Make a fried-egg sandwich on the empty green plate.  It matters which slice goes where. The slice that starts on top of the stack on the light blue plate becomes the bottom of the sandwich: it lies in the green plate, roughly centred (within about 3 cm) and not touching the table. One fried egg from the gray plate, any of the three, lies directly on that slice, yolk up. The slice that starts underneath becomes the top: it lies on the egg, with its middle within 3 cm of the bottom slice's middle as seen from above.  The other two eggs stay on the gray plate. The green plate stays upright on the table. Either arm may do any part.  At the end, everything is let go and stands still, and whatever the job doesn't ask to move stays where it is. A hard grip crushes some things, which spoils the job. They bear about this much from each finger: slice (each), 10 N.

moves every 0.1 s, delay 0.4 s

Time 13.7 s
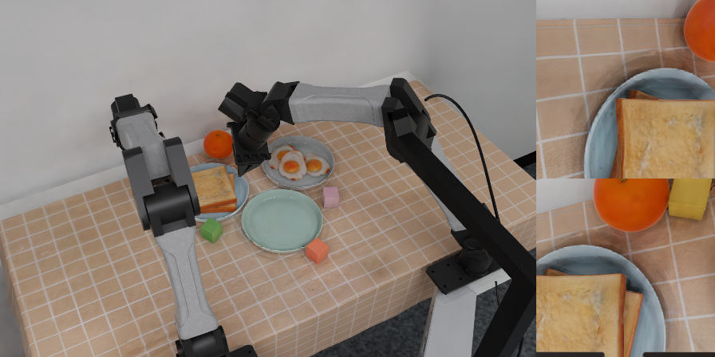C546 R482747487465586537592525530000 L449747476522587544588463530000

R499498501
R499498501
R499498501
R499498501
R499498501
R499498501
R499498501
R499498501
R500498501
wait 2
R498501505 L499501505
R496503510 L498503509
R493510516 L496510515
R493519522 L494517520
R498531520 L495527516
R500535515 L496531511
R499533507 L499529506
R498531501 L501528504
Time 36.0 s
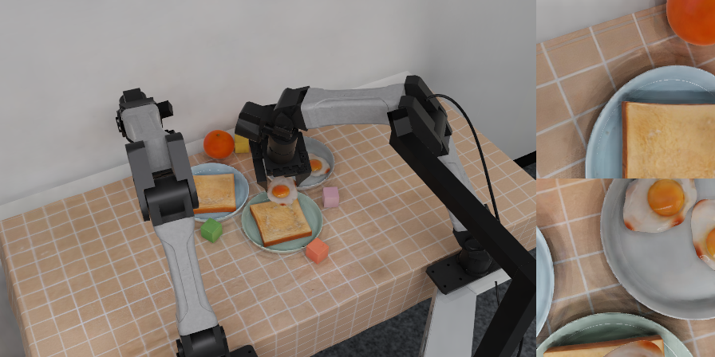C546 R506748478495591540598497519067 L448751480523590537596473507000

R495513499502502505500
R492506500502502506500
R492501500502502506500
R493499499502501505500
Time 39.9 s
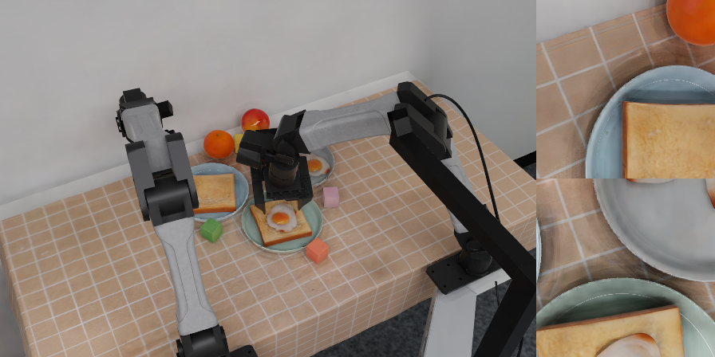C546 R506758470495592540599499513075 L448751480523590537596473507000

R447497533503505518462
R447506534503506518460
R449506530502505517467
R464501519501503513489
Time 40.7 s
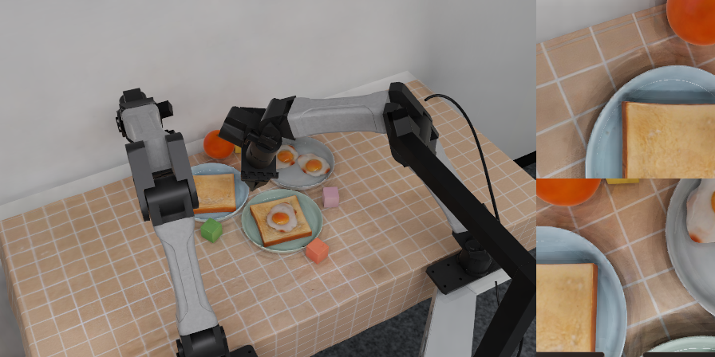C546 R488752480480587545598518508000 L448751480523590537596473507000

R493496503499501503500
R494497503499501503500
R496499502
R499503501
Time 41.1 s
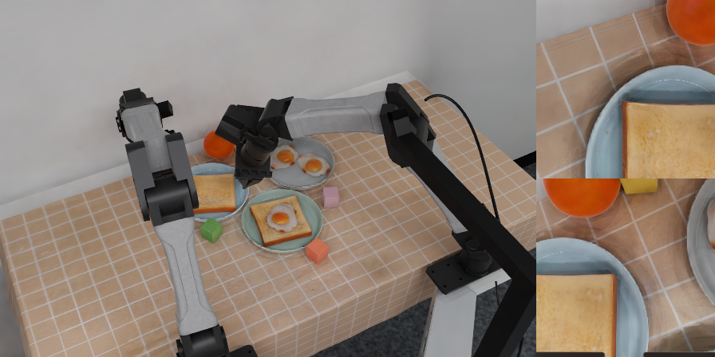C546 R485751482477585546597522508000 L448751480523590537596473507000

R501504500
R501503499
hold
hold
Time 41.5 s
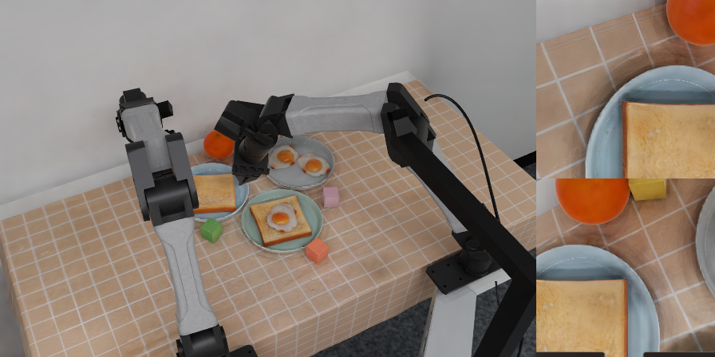C546 R483750483474585546596526507000 L448751480523590537596473507000

hold
R500502504 L500502504
R499504509 L500504507
R499511516 L499510513
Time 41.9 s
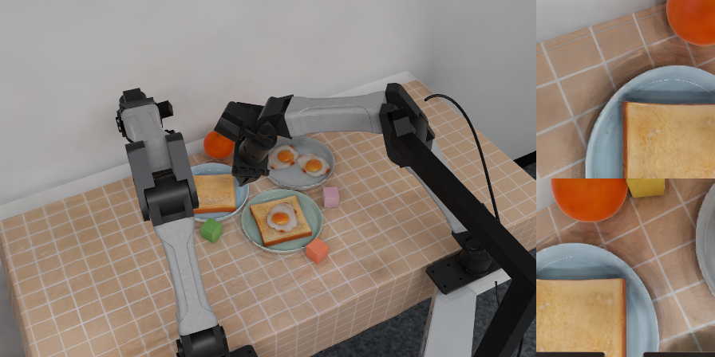C546 R483751483475585546597525507000 L448751480523590537596473507000

R498516521 L498516519
R498523517 L499521518
R498526511 L500523515
R496526503 L502521511
R497527498500497499500 L504521508
R497524498500497498500 L506519505
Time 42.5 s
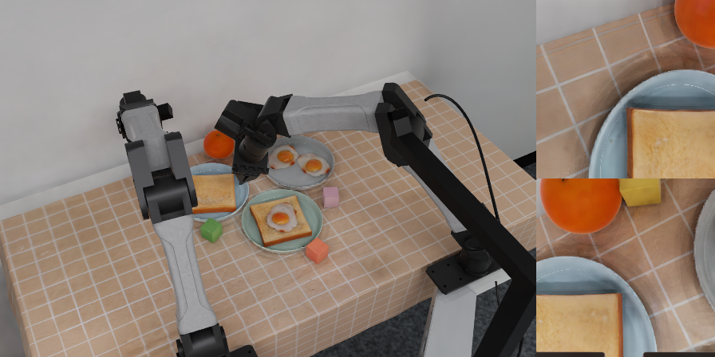C546 R483754487475585546597526504000 L448755482523591535596472508000

R497520497500497498500 L507517504
R499513497500498498500 L506511505
R500508496 L504507505
R500504497 L502505504
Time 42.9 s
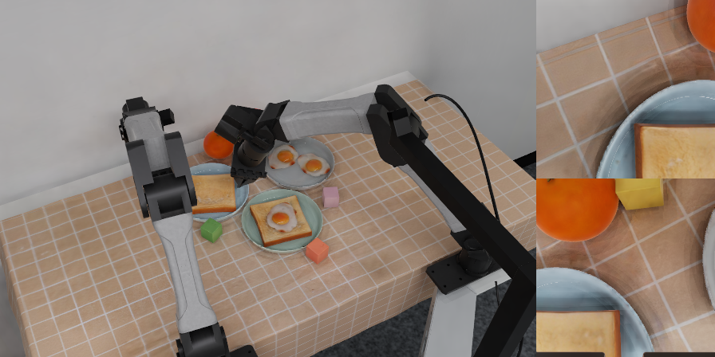C546 R481760490474585546596527504000 L448761484523590537596473507000

R500503497 L502505502
R500503497 L502505501
R500503496 L502505501
R501503497 L502504500
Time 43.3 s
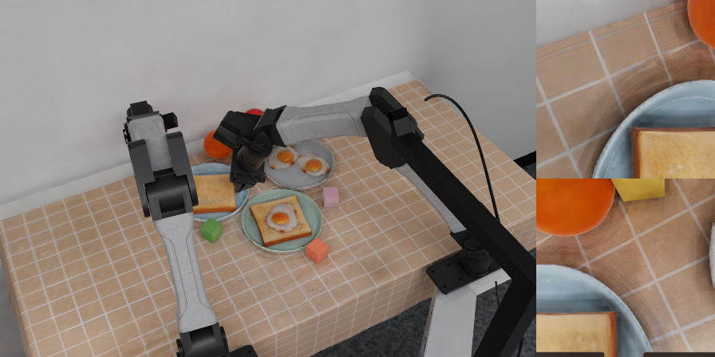C546 R481763490475585546596526504000 L449763485523590537596473506000

R501503498 L501502500
R502503498
R502504498
R502504498
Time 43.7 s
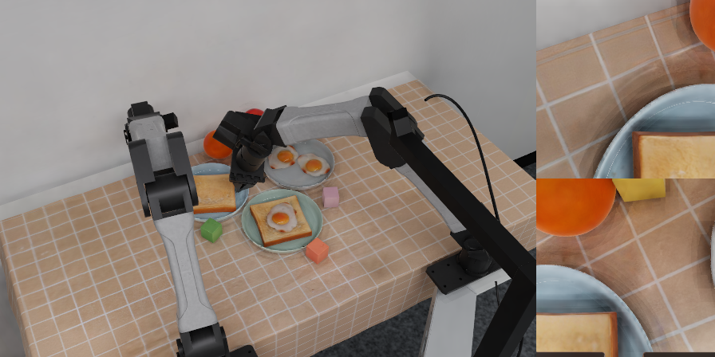C546 R481763490475585546596526504000 L449764486523590537596473507000

R502503498
R502503498
R501501499
hold
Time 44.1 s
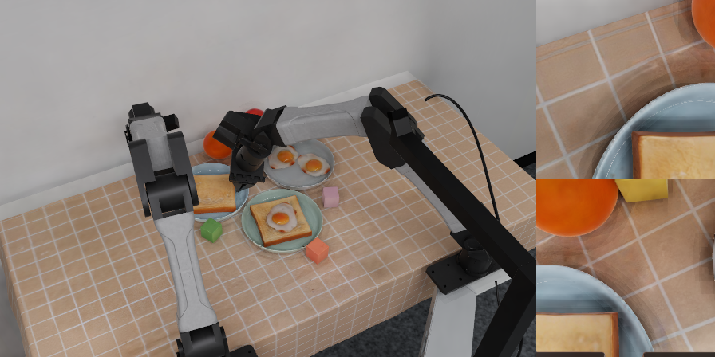C546 R481763490475585546596526505000 L449765485523590537596473507000

hold
hold
R499499499 L503498501
L507498501
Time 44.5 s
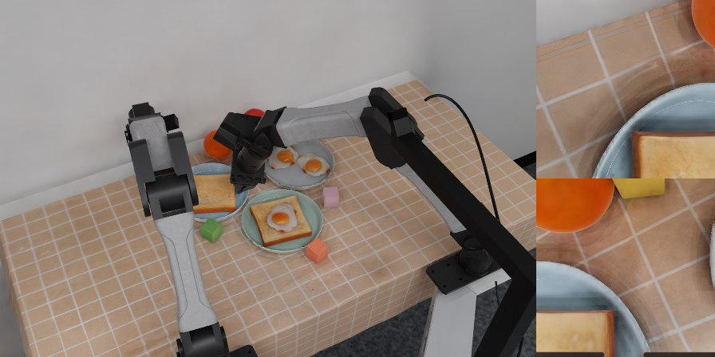C546 R481764490475586545597525505000 L449765485523590537596473507000

R498499498 L511498502
R498499498 L514498503
R494499499 L512498502
R489498500 L508498501
R486496501 L506498499
R483494500 L506497499
R487495500 L508496498
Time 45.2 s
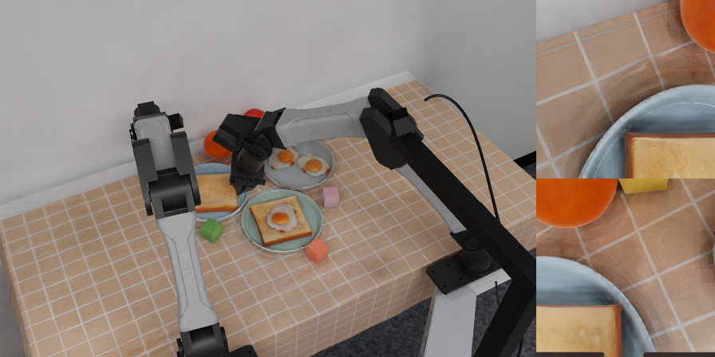C546 R481764489475586545597525506000 L452765486523590536596473507000

R489494499500500503500 L509496498
R490490499500500504500 L510491498500501497500
R490485499500500504500 L510486498500501497500
R488473498500500504500 L512474497500501497500
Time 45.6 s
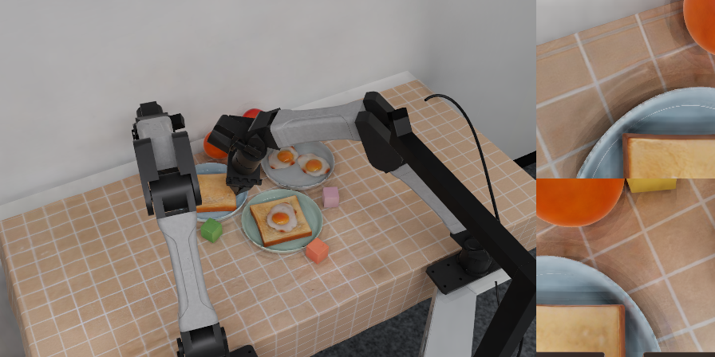C546 R479765489478586545597522506000 L452765487520591537597475508000

R486462498500500504500 L514462498501501497500
R485451498500500505500 L515451499501502497500
R484446498501500506500 L518443499502502497500
R490450495501500506500 L525442495502501496500
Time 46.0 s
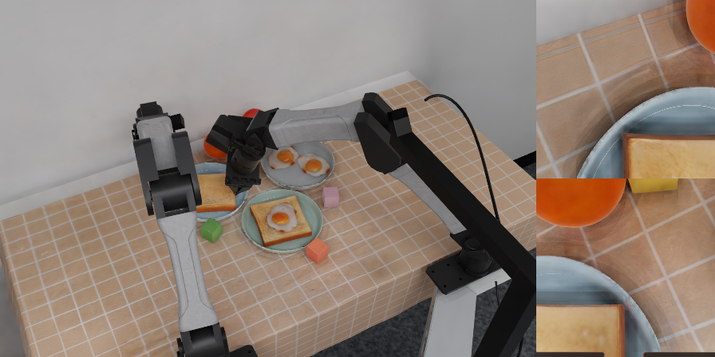C546 R479765489478587545598521506000 L452765486520591536597476508000

R495455491500499506500 L533446490502501495500
R509469484499496505500 L548459480501498494500
R520471478499493507500 L558470475500496494500
R530468473500491510500 L570480467500494493500
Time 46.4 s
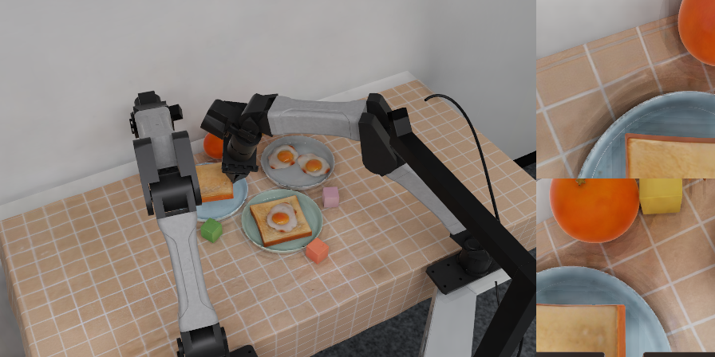C546 R478754490479586546598520506000 L450758487518592536597478509000

R530462472502489515500 L571485467502492495500
R527460474503489518500 L568487469504489496500
R525463475503488519500 L566486473506487497500
R520470478503489518500 L561487479507486497500
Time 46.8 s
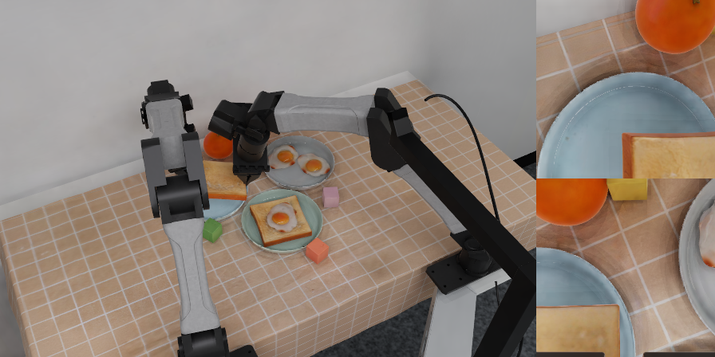C546 R489754485486590542599511509000 L461749481517592536597477512000

R517477479502489517500 L557490482507486497500
R505484484501491517500 L545496489507488496500
R496488487501492517500 L535500494507489495500
R484487493501494516500 L522499502507492495500
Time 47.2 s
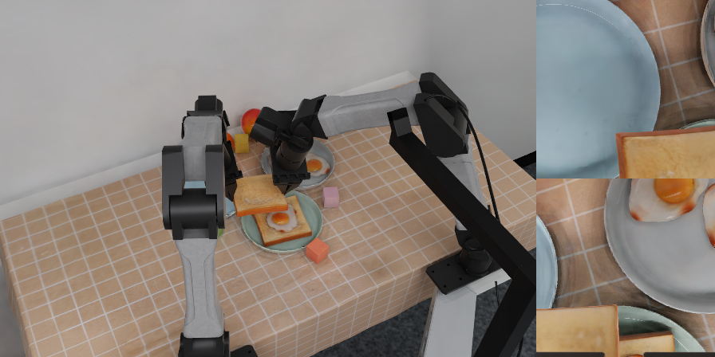C546 R509751475482590540598511519000 L482749468514593534596478519000

R477485496501496516500 L515496508507495495500
R474480499501498516500 L511490511508497495500
R475479499501498515500 L511488511508499494500
R476478498500499514500 L512488510508500494500
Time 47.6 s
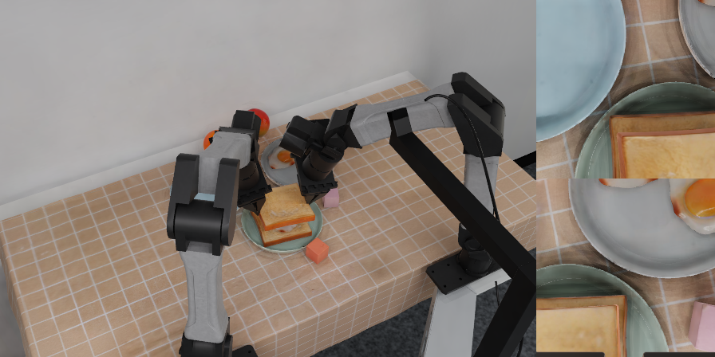C546 R520754470478590538596512526000 L494752460509593535594480528000

R476477498500499514500 L513487509507501493500
R477477498500499514500 L513486509507501493500
R477477498500499514500 L513486508507501493500
R477478498500499513500 L513487508507501493500
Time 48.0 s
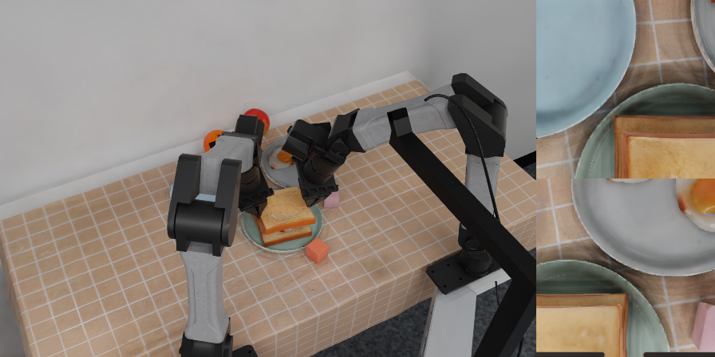C546 R520755469476589538595514528000 L494754460506593535593482532000

R478482498500499512500 L513488508506501494500
R479486498499499511500 L513490508505502494500
R479487498499499511500 L513490508505502494500
R479487498499499511500 L513490508505502494500
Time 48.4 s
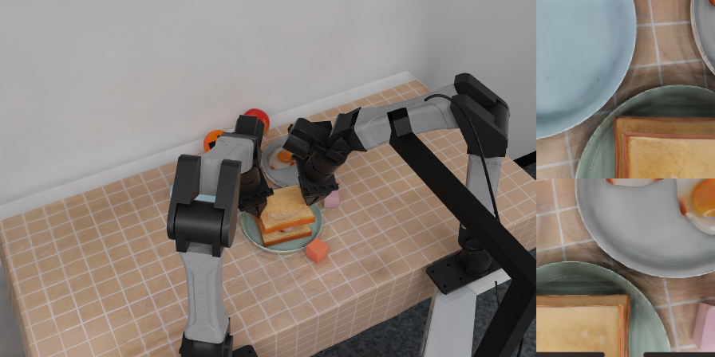C546 R520753470474588539595515528000 L494753460506593537593481532000

R479489499499499511500 L511492509505502494500
R479491500499499511500 L508495509505502494500
R481496502499499511500 L505499509505502494500
R483501503499499511500 L502503509505502494500
R486501503499499510500 L503503507504503494500
R490499504499500508500 L503501506504503494500
R498495506499500507500 L498499504504503495500
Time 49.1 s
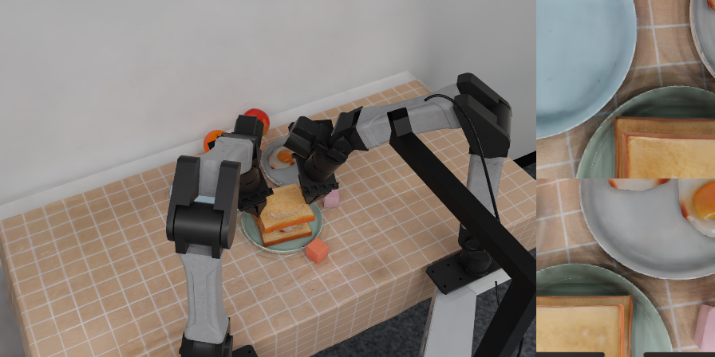C546 R519753470473588539594516529000 L493753461506592538593481532000

R505494508499500506500 L493498501503503496500
R513493509499500505500 L487496498502503497500
R519493511500500504500 L481495495502504498500
R524494512 L475493492501503500500
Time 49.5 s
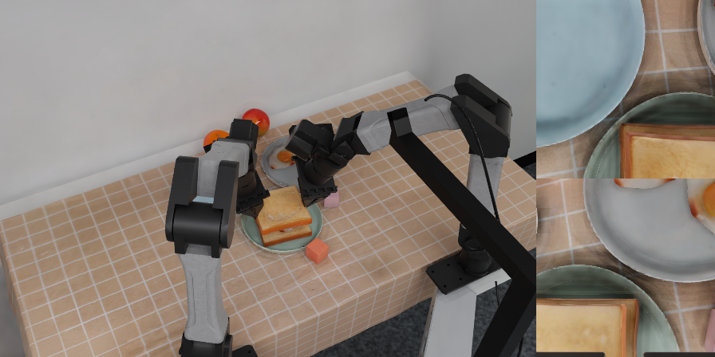C546 R518755470469587539594520529000 L492755461508592539592478533000

R529495512 L471493488
R527489508501501496514 L477487486499502503514
R524483503501501495509 L483481482498503503509
R523479494500501494535 L491476474496503503535
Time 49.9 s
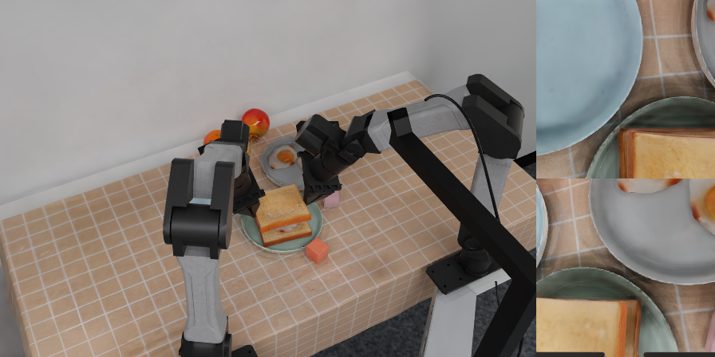C546 R519753470462585537591528529000 L491755462513590541591473531000

R524476487499501493522 L495473469495502503522
R523477483499501493540 L497475467495501503540
R522480479500502493525 L499478467495501503525
R522489484500503492527 L499488472495501503528
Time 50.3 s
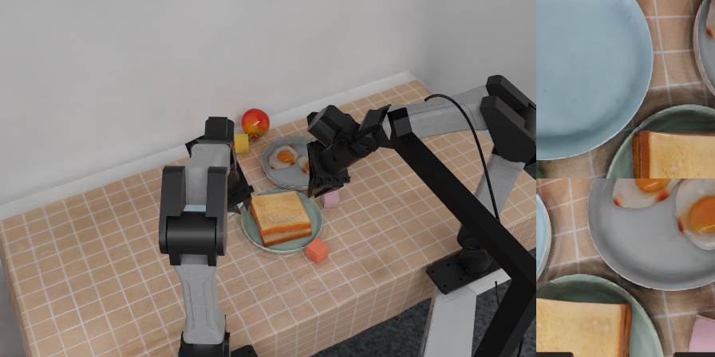C546 R523748472459583538590531530017 L486750461514588545591470530016

R522497491500505492510 L498497475494500503510
R520502500500506492507 L495504480493499503507
R518502504501506493500 L494507482492499504500
R516502505502505494500 L493508483493499504500
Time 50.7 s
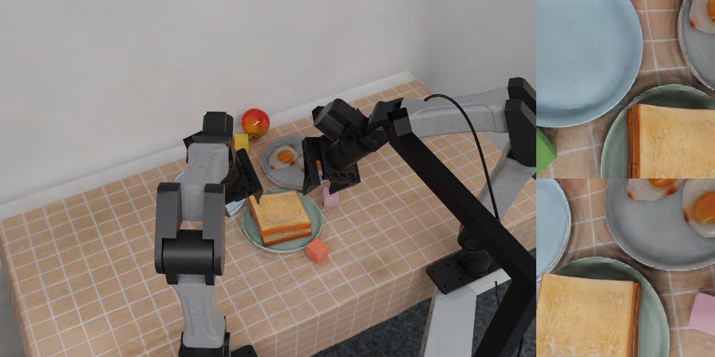C546 R525740466457583536589532533066 L487741455515587546591470528065

R515501505502505494500 L493507485493499504500
R515501505502504494500 L492507486494499504500
R515502505501504494500 L492506486494499504500
R513501504501503495500 L493506488495499504500
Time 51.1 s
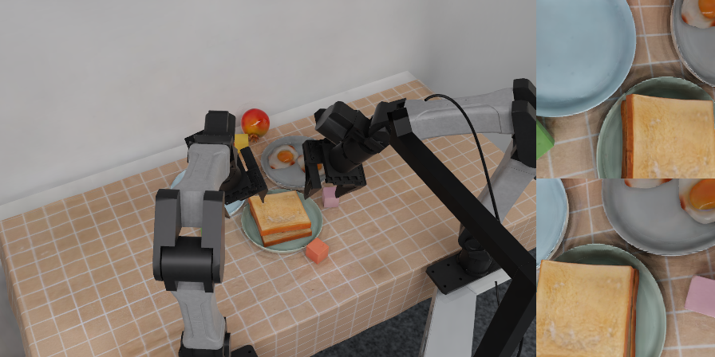C546 R527740463459584535590531532075 L488739453516587546591469527074

R509500503501503496500 L494504491496500503500
R505499502 L496502495
R502499502 L498500498
R499498502
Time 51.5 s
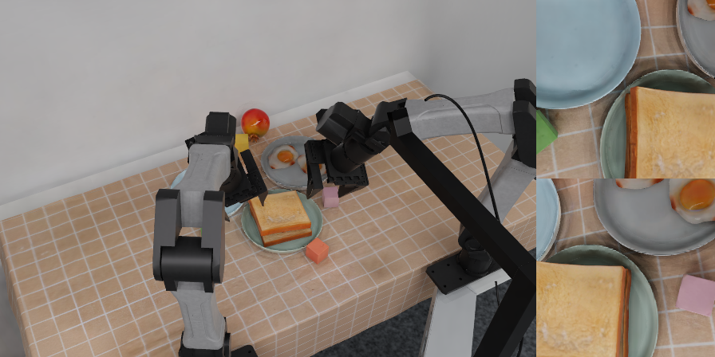C546 R529740464461585536591528531075 L487740451515589544591471529074

R498499501 L499499502
R498499500 L500499502
L500499502
L500499502
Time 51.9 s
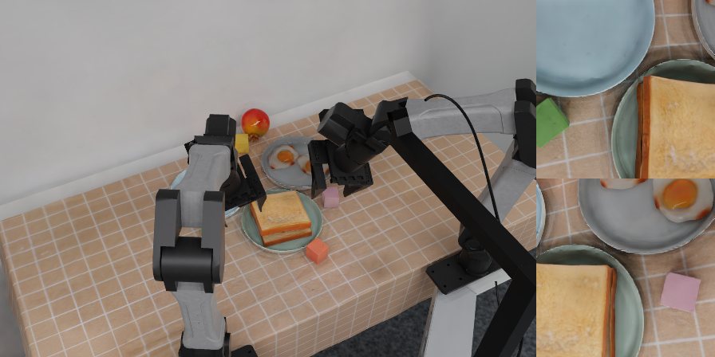C546 R531740464465586538592525529075 L486741449513591540592474530074

L500499502
L500499502
L500499502
L500499502
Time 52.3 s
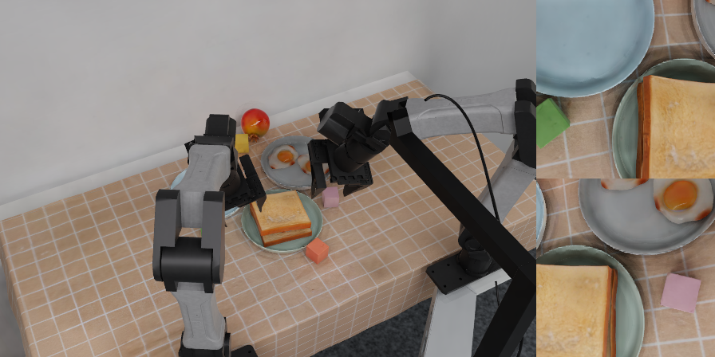C546 R531740464465586538592525529075 L486741449512591540592474530074

L500499502
L500499502
L500499502
L500499502
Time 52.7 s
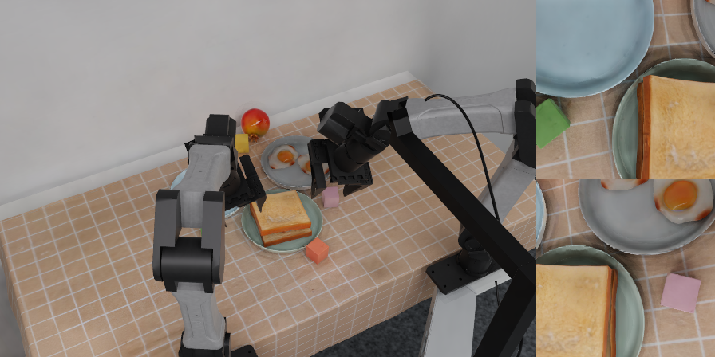C546 R531740464465586538592525529075 L486741449512591540592474529074

L500499502
L500499502
L500499502
hold
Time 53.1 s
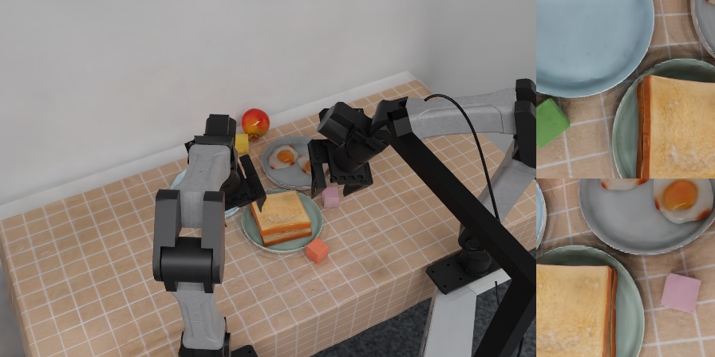C546 R531740464465586538592525529075 L486741449512591540592474529074

hold
hold
hold
hold
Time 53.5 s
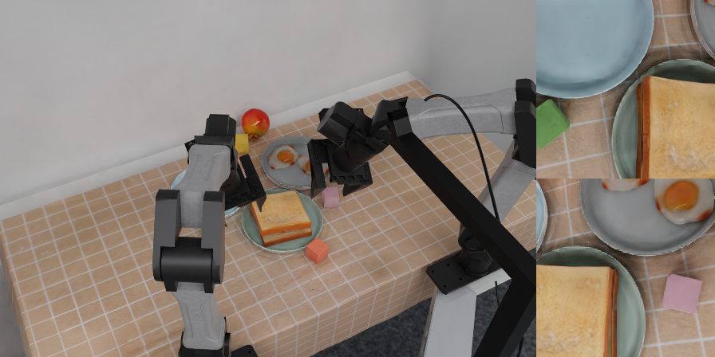C546 R531740464465585538592525529075 L486741449512590541592474529074

done
